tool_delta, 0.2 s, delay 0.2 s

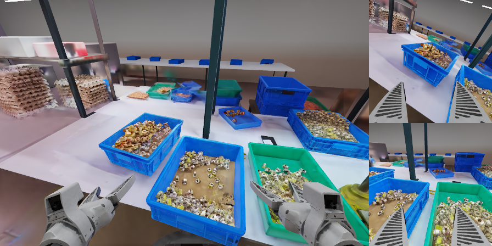R 291 431 329, 1 38 92, 100 1 -1, 119. L -233 430 332, 0 38 92, 94 -32 13, 119. Base. Camera 594, 0 50 87, 100 0 0

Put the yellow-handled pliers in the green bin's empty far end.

R500500500 L500500500 B521499507
